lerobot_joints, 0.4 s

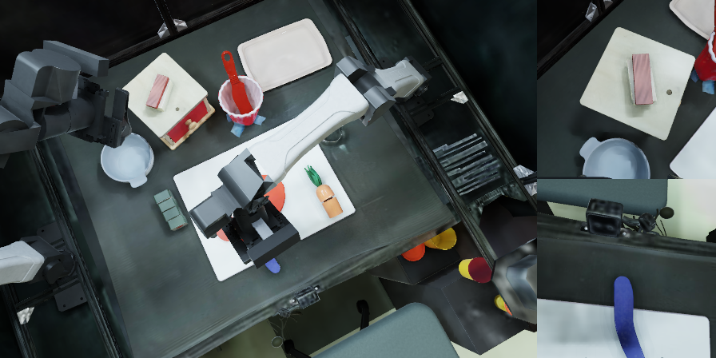R joints 3 139 130 -71 -35 -83, -150 32 79, -58 4 -81, -8 99 10, 63. L joints 33 80 79 -57 -7 -12, 157 184 207, 36 -41 -84, -75 -66 0, 74. Camera -194 26 852, 18 -10 -98, -47 -88 0
{"right_j1.pos": 3.3, "right_j2.pos": 139.2, "right_j3.pos": 130.2, "right_j4.pos": -71.0, "right_j5.pos": -34.6, "right_j6.pos": -83.3, "right_grip.pos": 86, "left_j1.pos": 32.8, "left_j2.pos": 80.3, "left_j3.pos": 78.8, "left_j4.pos": -56.6, "left_j5.pos": -7.4, "left_j6.pos": -11.9, "left_grip.pos": 100}

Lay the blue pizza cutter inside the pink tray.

{"right_j1.pos": 3.3, "right_j2.pos": 139.4, "right_j3.pos": 130.6, "right_j4.pos": -71.5, "right_j5.pos": -35.0, "right_j6.pos": -83.8, "right_grip.pos": 85, "left_j1.pos": 32.7, "left_j2.pos": 79.7, "left_j3.pos": 78.8, "left_j4.pos": -56.5, "left_j5.pos": -8.0, "left_j6.pos": -12.0, "left_grip.pos": 100}
